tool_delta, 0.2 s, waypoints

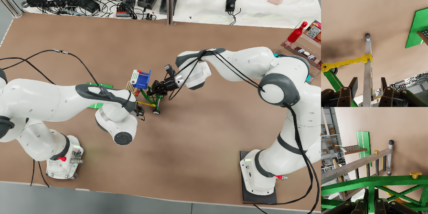R -53 1030 521, -87 46 -19, 48 87 -9, 11. L -144 1007 453, -2 67 74, -93 -29 23, 45. Camera 1162, 1 92 39, 100 -1 0

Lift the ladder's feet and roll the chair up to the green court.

R500500500500500500490 L497493528499503496499
